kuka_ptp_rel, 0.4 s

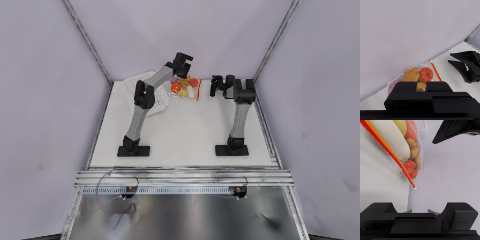R joints -2 123 60 43 -43 -92, 549 -242 80, 72 65 -24, 31 2 95, 45. L joints -33 135 126 -33 -1 -1, 511 -28 141, 64 -40 -66, -53 -85 0, 0. Camera -339 -6 955, 51 2 -86, 0 -100 -2

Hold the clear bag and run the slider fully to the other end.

R: PTP_REL {A1 1.37, A2 8.63, A3 12.34, A4 -7.17, A5 -4.62, A6 -8.03}
R: GRIP(45.8)
L: PTP_REL {A1 0.04, A2 -0.27, A3 -4.82, A4 4.74, A5 0.03, A6 0.15}
